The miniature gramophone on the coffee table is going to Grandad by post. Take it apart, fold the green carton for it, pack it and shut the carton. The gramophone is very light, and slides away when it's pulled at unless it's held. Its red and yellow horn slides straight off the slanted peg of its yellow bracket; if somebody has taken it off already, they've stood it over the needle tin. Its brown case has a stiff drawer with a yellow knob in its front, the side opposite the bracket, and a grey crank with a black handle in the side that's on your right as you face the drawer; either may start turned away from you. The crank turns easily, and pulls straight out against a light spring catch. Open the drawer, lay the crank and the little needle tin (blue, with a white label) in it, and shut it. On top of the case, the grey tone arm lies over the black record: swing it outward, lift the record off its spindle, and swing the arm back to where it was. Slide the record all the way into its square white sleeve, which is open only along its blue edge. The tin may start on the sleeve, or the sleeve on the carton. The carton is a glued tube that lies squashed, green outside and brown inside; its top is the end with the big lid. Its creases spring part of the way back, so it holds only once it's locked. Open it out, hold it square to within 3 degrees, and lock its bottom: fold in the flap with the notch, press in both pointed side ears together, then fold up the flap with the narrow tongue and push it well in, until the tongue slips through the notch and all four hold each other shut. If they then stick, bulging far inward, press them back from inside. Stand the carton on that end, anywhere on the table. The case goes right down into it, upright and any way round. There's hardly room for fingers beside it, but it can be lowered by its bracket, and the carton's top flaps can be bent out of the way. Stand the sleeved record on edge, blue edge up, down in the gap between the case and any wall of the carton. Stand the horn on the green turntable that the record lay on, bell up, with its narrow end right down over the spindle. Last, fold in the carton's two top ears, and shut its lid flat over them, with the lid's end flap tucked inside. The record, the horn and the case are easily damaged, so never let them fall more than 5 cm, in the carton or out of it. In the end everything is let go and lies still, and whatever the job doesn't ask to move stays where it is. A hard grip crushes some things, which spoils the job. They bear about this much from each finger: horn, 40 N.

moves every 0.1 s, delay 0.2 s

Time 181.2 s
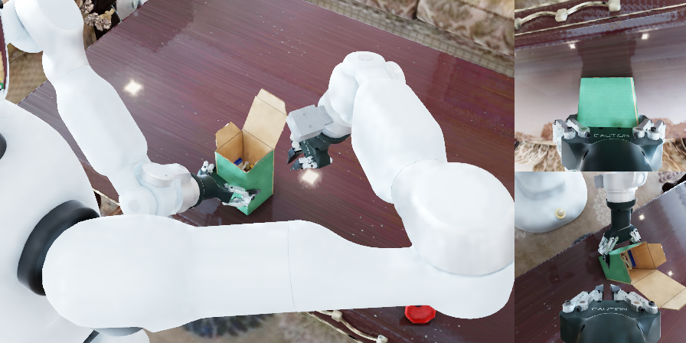C552 R515719425470591530466461585013e545622319 L493755449557558558428500570089e404657460

R527508475501510508500
R528510475501510507500e495516467
R527510475501512509500e494516469
R527510476501513510500
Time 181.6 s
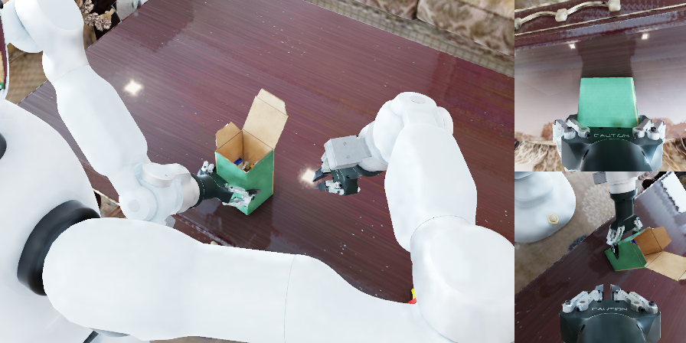C552 R526721416465586537483455588013e544627305 L493755449557558558428500570089e404657460

R522508481501510507500
R521509480501510508500
R523510477501512510500
R520511480499510506500
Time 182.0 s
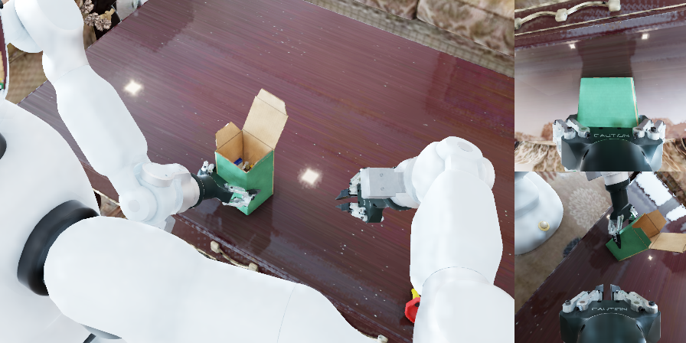C552 R534724409462581544501452588013e541631295 L493755449557558558428500570089e404657460

R518510482500510507500
R521509480502512510500
R520512479500509507500
R518512480500509507500
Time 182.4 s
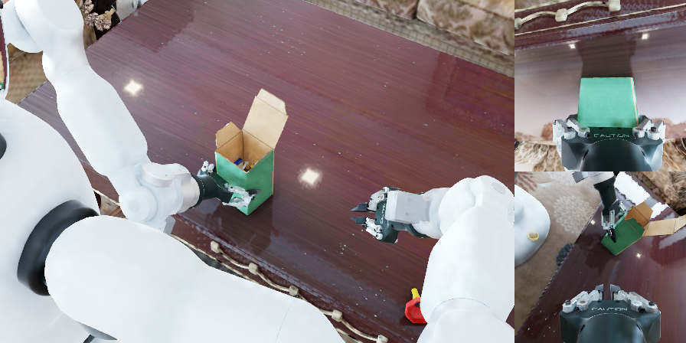C552 R542726402459573554522451584013e539633289 L493755449557558558428500570089e404657460

R521511479502513510500
R518513479500510507500
R517513480500509507500
R520510481502512510500
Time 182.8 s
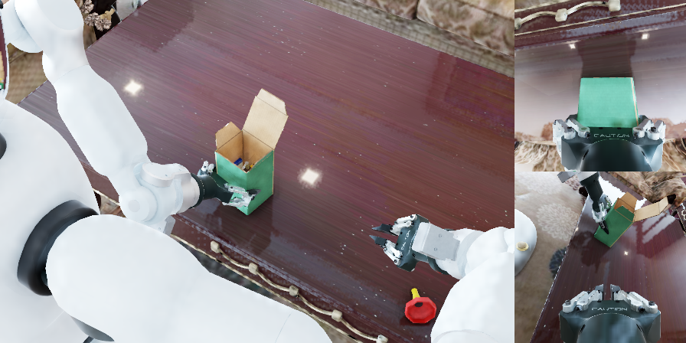C552 R550730395459567562541452578013e537634285 L493755449557558558428500570089e404657460

R525519472500515511500e497507493
R524518473501515511500e497508495
R521517475501515512500
R522518475501515512500
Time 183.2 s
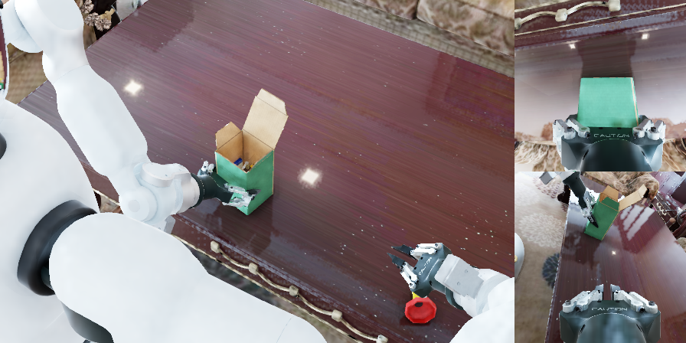C552 R558734388462559572560457567013e536636283 L493755449557558558428500570089e404657460

R521520475501514511500
R521521473502514512500
R520523473502515512500
R520525473503517513500e491530491
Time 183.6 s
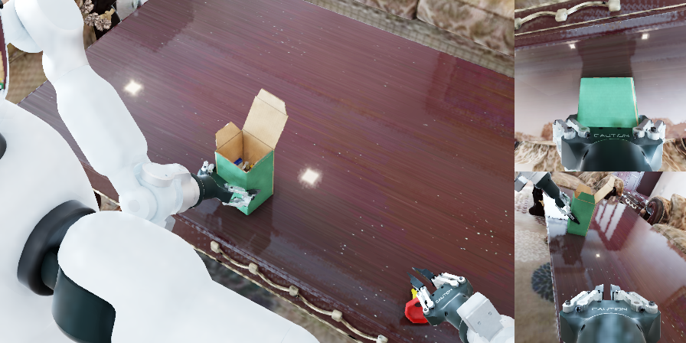C552 R567739381470551581579467551013e535641281 L493755449557558558428500570089e404657460

R518526472502517513500e492525494
R514525475501515512500
R507513487500508507500
R505513489500506506500
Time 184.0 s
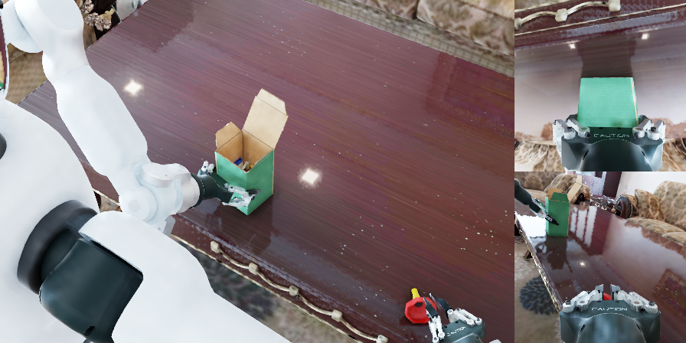C552 R575747372481542589594480529013e532651279 L493755449557558558428500570089e404657460

R508511490502508507500
R505515488500508507500
R502509491499505504500
R502506493500504503500e494508494
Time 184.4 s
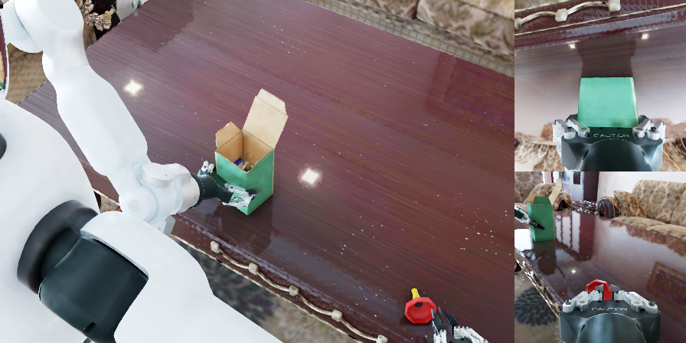C552 R578752369489538592598489517013e531656279 L493755449557558558428500570089e404657460

R502506494501504504500e493512494
R502507494501504504500
R503506494500504503500
R503505494500503503500
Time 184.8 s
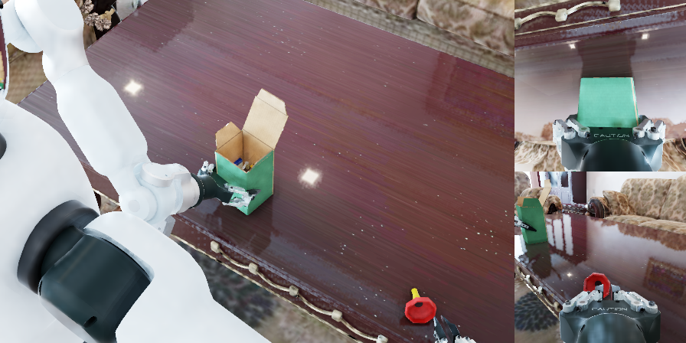C552 R579755366493537593599495509013e530659277 L493755449557558558428500570089e404657460

R502505495501503504500
R502505496501503503500
R500503497
R500501498e496503496
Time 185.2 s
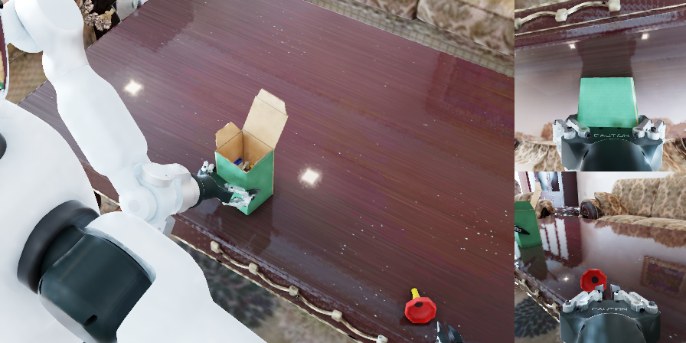C552 R581756365497535594600499504013e529661277 L493755449557558558428500570089e404657460

Re496503496
hold
R498500499
R498500499
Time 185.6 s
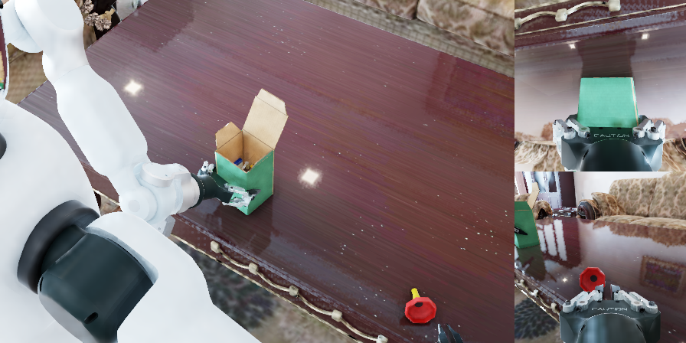C552 R581757364498535594600500503013e528663276 L493755449557558558428500570089e404657460

hold
hold
hold
hold
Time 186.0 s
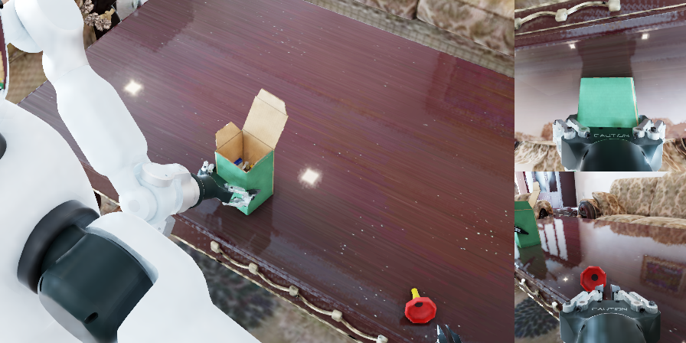C552 R581757364497535594600500503013e528663276 L493755449557558558428500570089e404657460

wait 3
R498503508500501500500
R498506514
R496506516500501501500
R497504514
R497503510500501500500
R498503508e494508497
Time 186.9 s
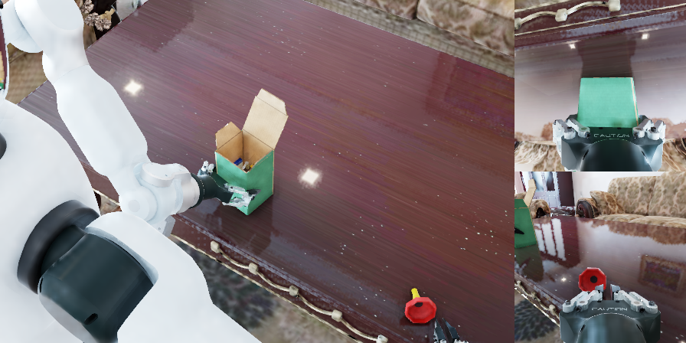C552 R581759368499536593600500501013e527664277 L493755449557558558428500570089e404657460

R498503508e493511497
R500502508
R500503507
R500503507
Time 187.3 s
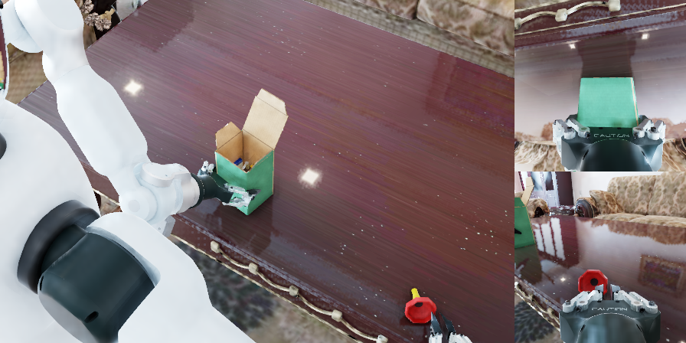C552 R580760372499536593600500501013e526667277 L493755449557558558428500570089e404657460

R502501505
R501501502500501500495
R501501500500501500495e497504498
R499501500500500500494e497504498
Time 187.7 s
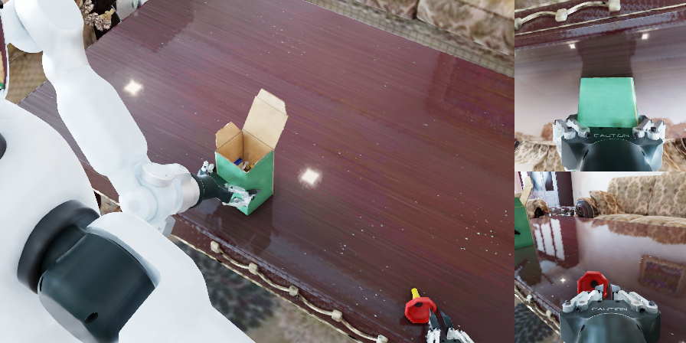C552 R580760374499536593600500501012e526668277 L493755449557558558428500570089e404657460

R499501500500500500495
hold
hold
hold
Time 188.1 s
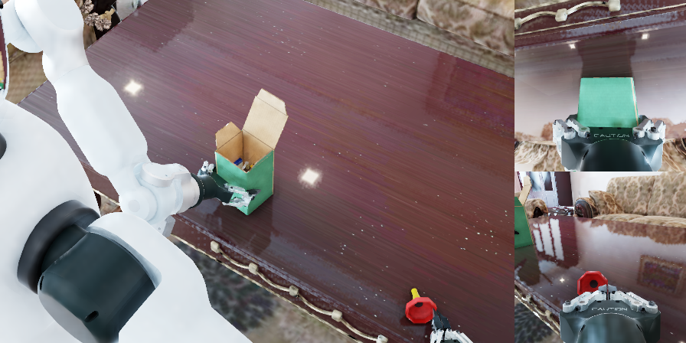C552 R580761374500536593600500500003e525669277 L493755449557558558428500570089e404657460

hold
R500500500500500501504
hold
hold
hold
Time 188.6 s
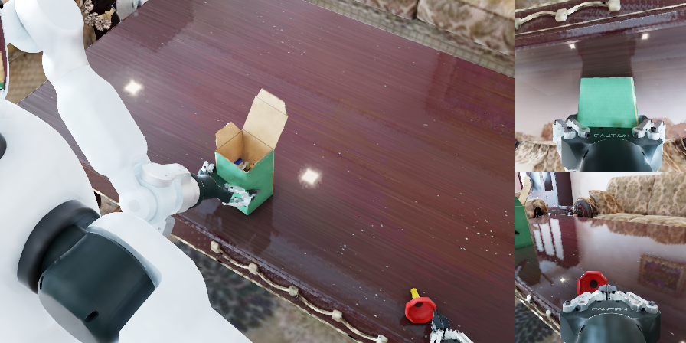C552 R580761374499536593600500501003e525668277 L493755449557558558428500570089e404657460

hold
R498485502500499499500
R495471504
R485461514496494495500
R471462523492488493500
R465458528492486492500
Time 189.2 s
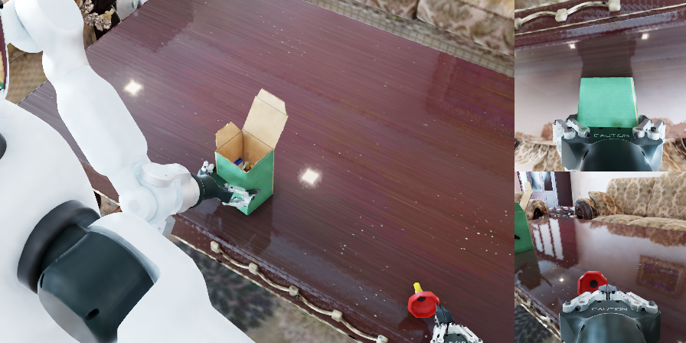C552 R580754375499538593600498501003e527660275 L493755449557558558428500570089e404657460

R464459528493487492500
R463460529493487492500
R463459530493486492500
R464459531493486492500
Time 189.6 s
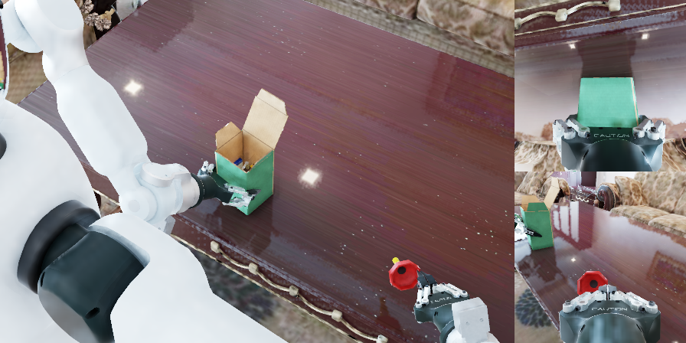C552 R568739384489550586597487520003e531639274 L493755449557558558428500570089e404657460

R464461532493487491500
R464465531493487491500e500484503
R464468530493486491500e501500502
R467475526493487492500
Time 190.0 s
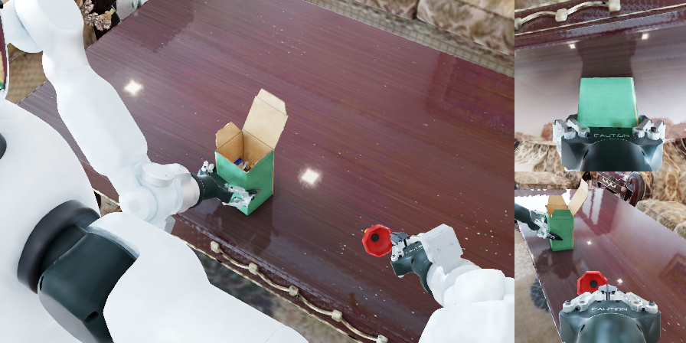C552 R555724395482563576590479539003e531628275 L493755449557558558428500570089e404657460

R470478525495488493500
R479482520497491495500
R479478524498492495500
R477479525495490492500
